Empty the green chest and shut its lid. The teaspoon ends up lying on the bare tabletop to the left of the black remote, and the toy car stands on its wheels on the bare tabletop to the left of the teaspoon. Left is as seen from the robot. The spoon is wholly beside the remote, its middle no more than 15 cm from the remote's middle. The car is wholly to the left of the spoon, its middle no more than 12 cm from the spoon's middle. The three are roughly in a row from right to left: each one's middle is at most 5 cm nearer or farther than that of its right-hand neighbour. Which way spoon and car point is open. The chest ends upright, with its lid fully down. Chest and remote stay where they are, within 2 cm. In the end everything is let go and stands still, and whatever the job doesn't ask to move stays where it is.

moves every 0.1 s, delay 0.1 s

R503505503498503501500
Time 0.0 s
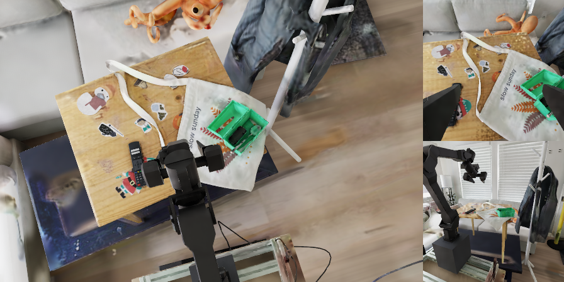C573 R476701308480561577597499526086

R513517509492510503500
R526534516484521505500
R539548519478530507500
R548556518475537508500
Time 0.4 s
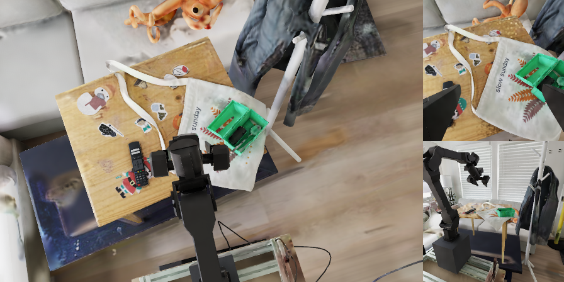C573 R485713313494574567600508500086

R553560512475540507500
R552557505477540506500
R548550499480536504500
R537538496485529502500
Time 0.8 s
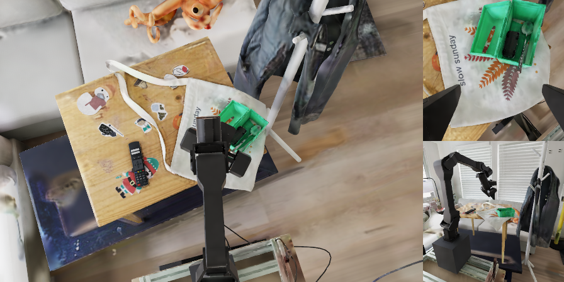C573 R505736316516592535583506445086

R523524496491518500500
R509509499496507500500
R502501500
hold
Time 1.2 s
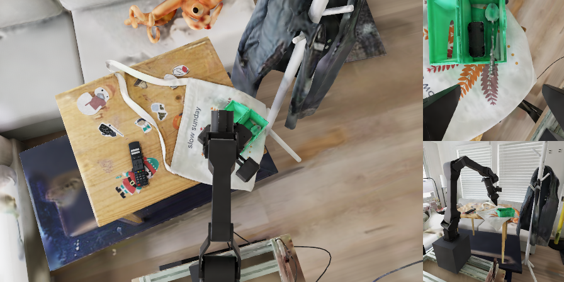C573 R511742315521595524574501433086

hold
hold
hold
hold
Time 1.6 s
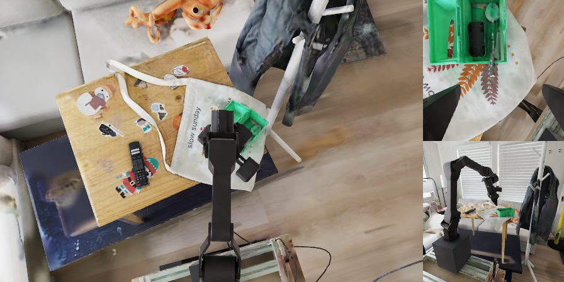C573 R511742315521595524574501433086

hold
hold
hold
hold
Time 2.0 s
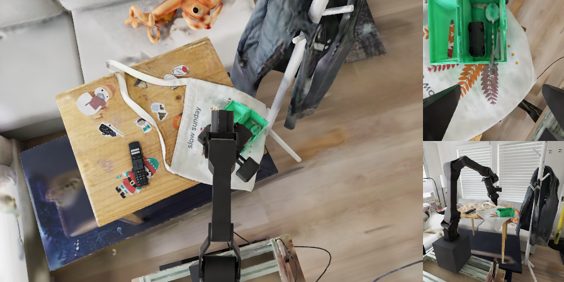C573 R511742315521595524574501433086

hold
hold
hold
R500505503498500502495
R501511505496501503495
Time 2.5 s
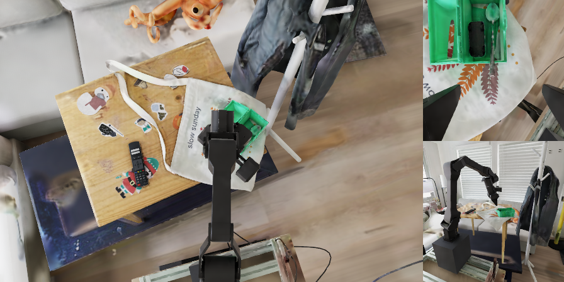C573 R511743315521595524574501433084

R501513506496501504492
R501509505497500503492
R501508504497500502495
R501509504497500502492
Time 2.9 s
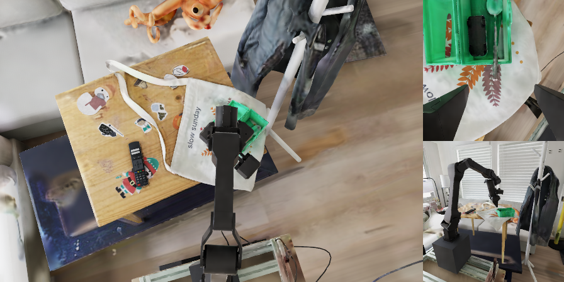C573 R511747317516597519573501432071

R501510504497500502492
R500508504498500503492
R500507504498500502492
R500507504498500502492
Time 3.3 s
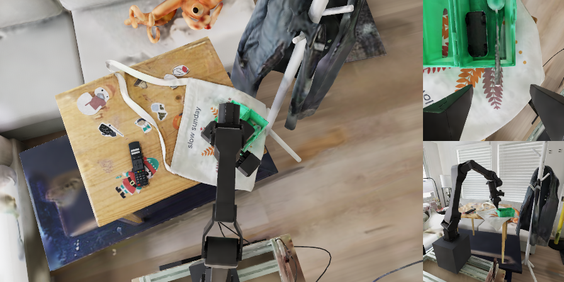C573 R511751318513598515573501432050

R501507503498500501492
R500505502498499501492
R501504503499500501492
R501504502499500501492
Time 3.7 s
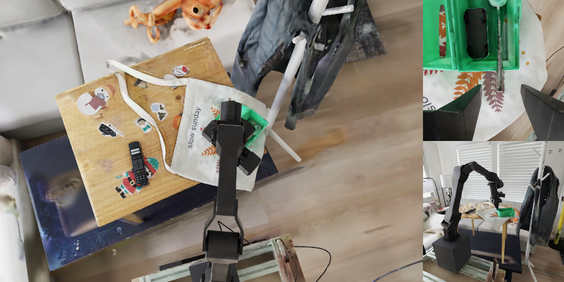C573 R511753319511599512573500432038

R500504501499500501492
R500504501500500501495
R501505501500500500495
R501505501
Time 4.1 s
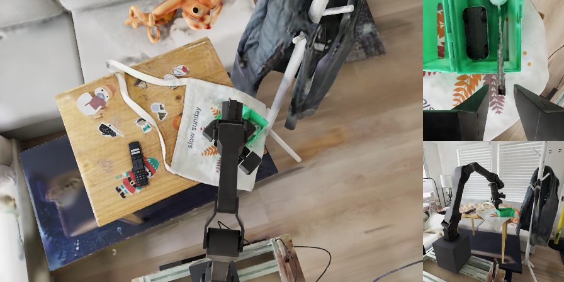C573 R512755320510599512573501432025

R500505501
R500505501
R501505500
R501505500
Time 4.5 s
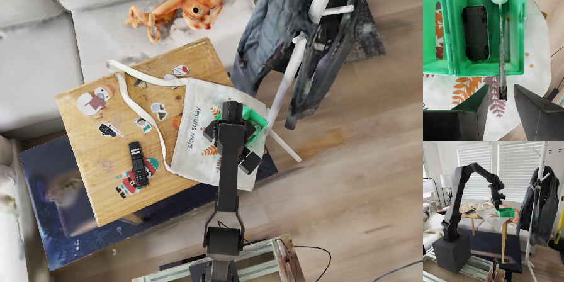C573 R512757320510599512573501432025

R501505501
R501503501
R500502500499500500495
R500501500499500500495
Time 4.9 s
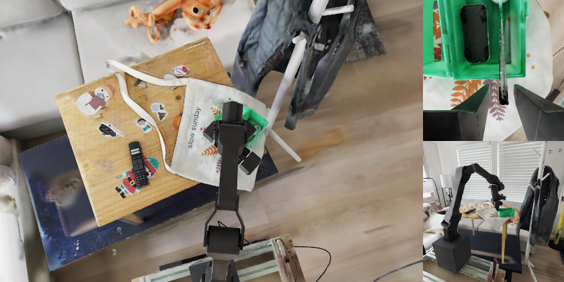C573 R512758320510599512573500432023

R500500500500500500492
R500500500501500500492
R500500500500500500495
R500500500500500500495
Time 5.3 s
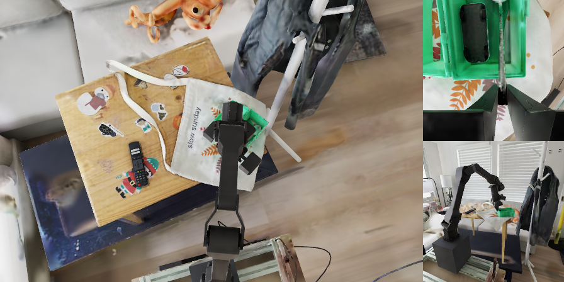C573 R512758320510599512573500432010

R500500501500500500495
R500500500500500500495
R500500500500500500495
R500500500500500500495
R500500500500500500506
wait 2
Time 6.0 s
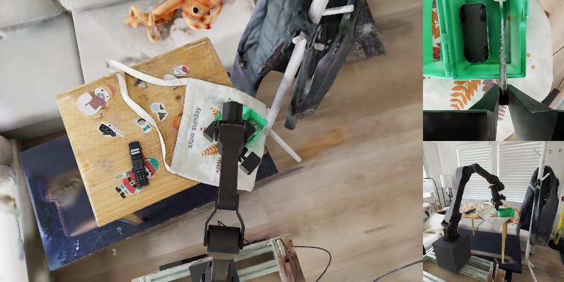C573 R512758320510599511573500432006

hold
R499494500501500499500
R499488499503500498500
R499485498503500498500
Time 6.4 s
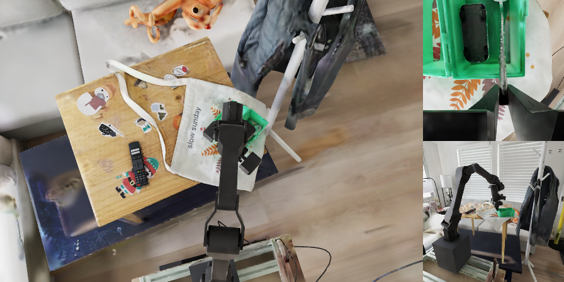C573 R512757320511599512573500432006

R499485498503500497500
R498486498504500496500
R498485498505500496500
R498486497504500497500
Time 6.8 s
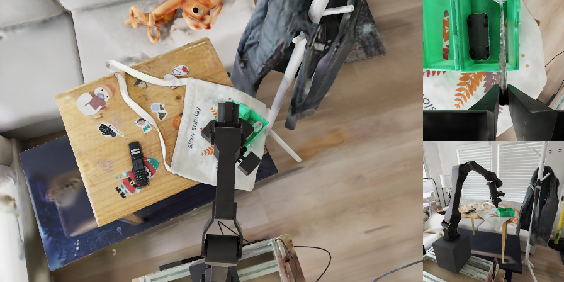C573 R511750319516597518574500433006

R499486497503500497500
R498486497504501496500
R498486497506501494500
R498486496507501494500
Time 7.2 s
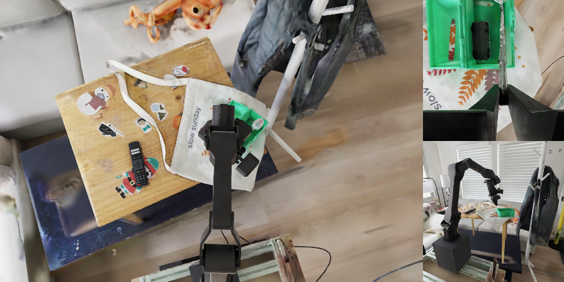C573 R510745318521595524574500432006

R498489497505500495500
R498488497505500495500
R498487496506500494500
R498489496506500495500
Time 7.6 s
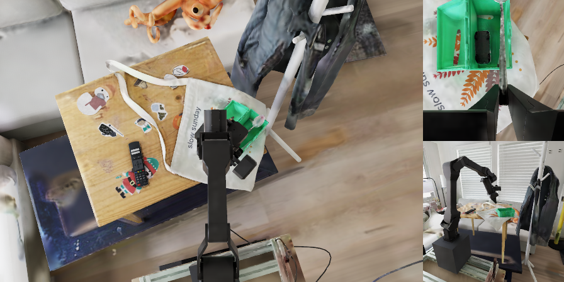C573 R509740317529590532574500433006

R499495498503500498500
hold
hold
hold
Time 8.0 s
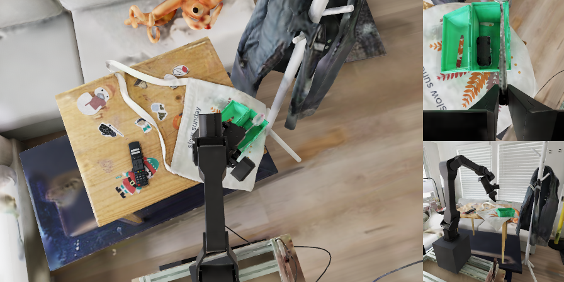C573 R509738317530589534574501433006

hold
R494501502500499500500
R479504506500493499500
R457511509500486499500
R436516510501479500500
R418520505500473500500
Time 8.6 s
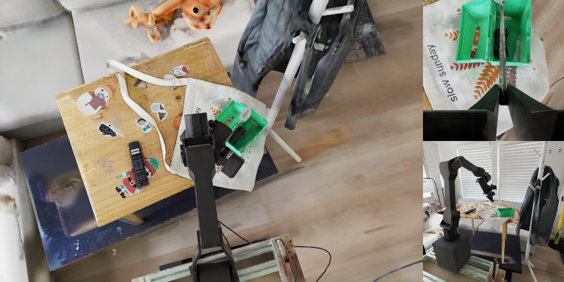C573 R494742320525588540584501446006

R407523498500470500500
R400525487500468499500
R400525476501467499500
R406524467501468500500
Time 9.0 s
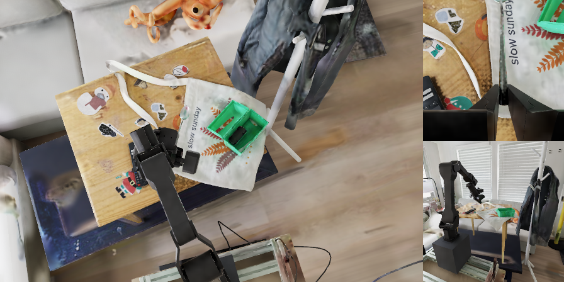C573 R455751315506588547599501487006

R417522461501471500500
R432519461501476500500
R449515466500482499500
R471509479500489499500
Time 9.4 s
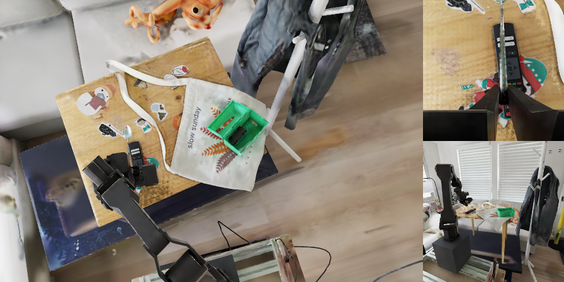C573 R429758302490588547598501519006

R489504491500495500500
R499501498
hold
hold
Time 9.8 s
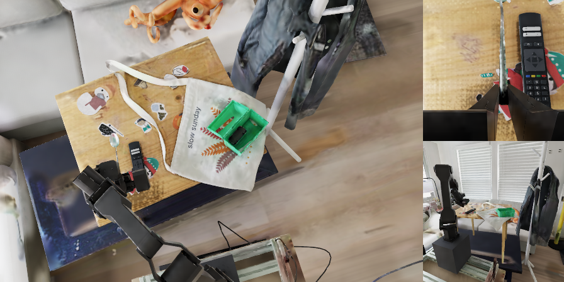C573 R424760298487588546597501526006

hold
R500504500
R500509500
R500511500
R501510499
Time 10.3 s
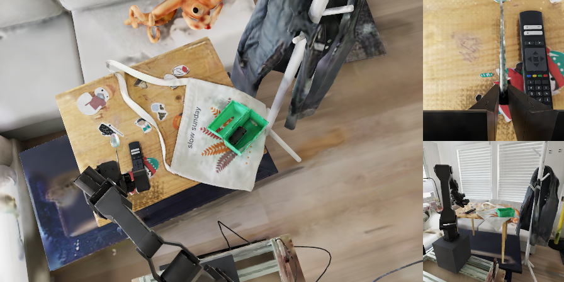C573 R424762298487588546597501526006

R501509499
R500508500
R500507500
R500506500
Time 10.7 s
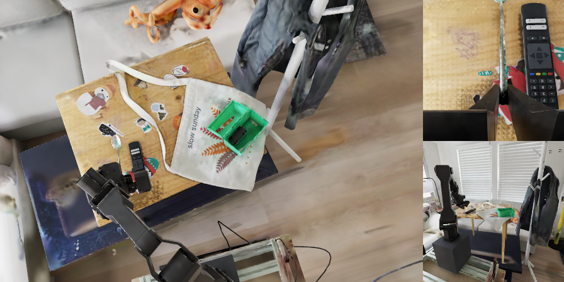C573 R424765298487588547597501526006

R500506500
R500506499
R500505499
R501505500
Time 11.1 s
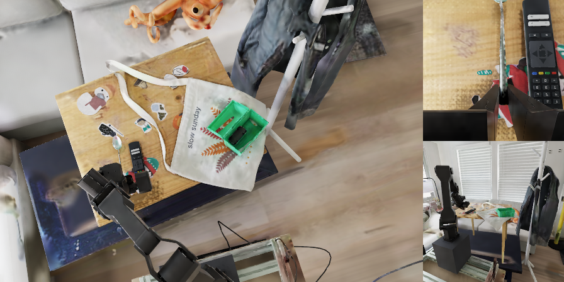C573 R424767298487588546597501526006

R500505500
R500505500499500499500
R500505499
R500505500
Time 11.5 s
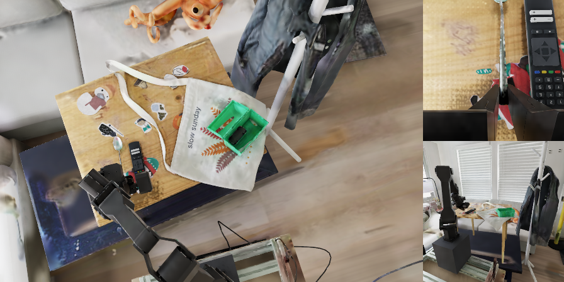C573 R424769298488588546597500526006

R500505500
R500505500
R501505500
R501503500
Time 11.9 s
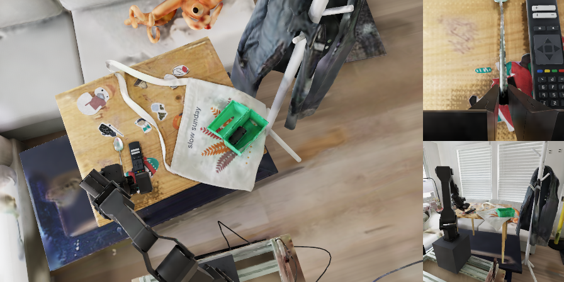C573 R424771298488588546597500526006

hold
hold
hold
R500501499500500500514
R500500500500500500512
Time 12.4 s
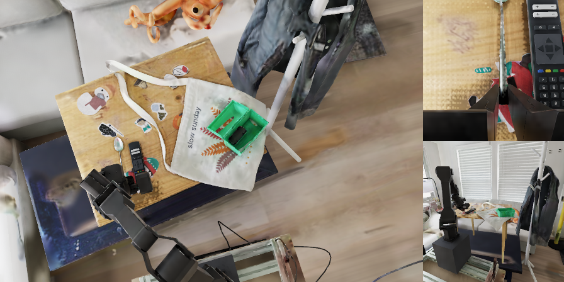C573 R424771298488588546597500526011

R500500500500500500507
hold
hold
hold
